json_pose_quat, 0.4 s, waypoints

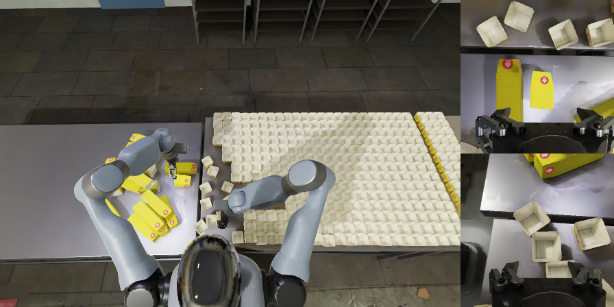R 318 17 84, -1 35 -94, 100 6 1, 78. L 558 233 171, 0 1 -100, -100 -1 0, 103. Camera -5 -44 1328, 50 -1 -87, -2 -100 0
{"right": {"position": [0.318, 0.017, 0.084], "rotation": [0.125, -0.676, -0.716, -0.123], "gripper": 0.078}, "left": {"position": [0.558, 0.233, 0.171], "rotation": [0.002, -0.710, 0.704, 0.002], "gripper": 0.103}}

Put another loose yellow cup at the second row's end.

{"right": {"position": [0.325, 0.027, 0.083], "rotation": [0.125, -0.676, -0.715, -0.123]}, "left": {"position": [0.559, 0.233, 0.172], "rotation": [0.003, -0.710, 0.704, 0.002]}}
